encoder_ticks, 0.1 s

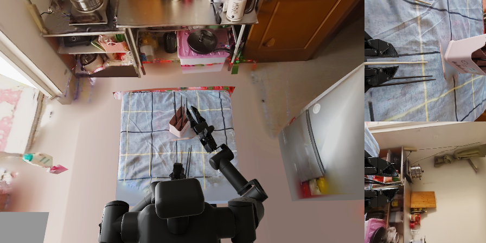R joints -15 -28 38 -89 -35 -16 -5, 597 -75 234, 89 45 10, 46 -88 -12, 25. L joints 8 22 -50 -127 52 41 70, 287 3 50, 64 -7 -77, -11 -99 0, 20. Camera 38 -23 1377, 39 0 -92, -3 -100 -1
1875,1731,2478,1034,1645,1869,1990,25,2135,2299,1484,601,2644,2519,2846,20

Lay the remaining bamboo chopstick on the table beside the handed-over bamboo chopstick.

1885,1709,2475,992,1635,1895,1975,25,2135,2299,1485,600,2644,2520,2845,20
